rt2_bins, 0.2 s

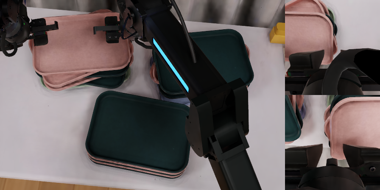R 550 20 115, 41 15 -90, -15 98 9, 39. L 521 252 116, 34 -4 -94, -14 99 -10, 39. Camera 0 1 898, 44 -2 -90, 1 -100 3

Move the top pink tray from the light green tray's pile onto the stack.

0 128 128 128 128 128 128 134 128 128 128 128 128 128 132
